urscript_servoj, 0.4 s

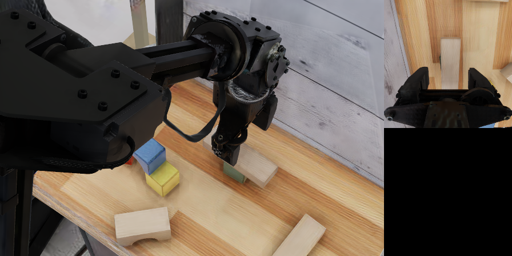R joints 0 22 16 2 52 -88, 339 -9 78, 1 0 -100, -100 8 -1, 56. Camera 20 -158 649, 44 30 -85, 57 -82 0
servoj([-0.0056, 0.3791, 0.2836, 0.0411, 0.9058, -1.5412])
rq_move(0)

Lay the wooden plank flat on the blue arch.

servoj([-0.0095, 0.4046, 0.2733, 0.0418, 0.8872, -1.5420])
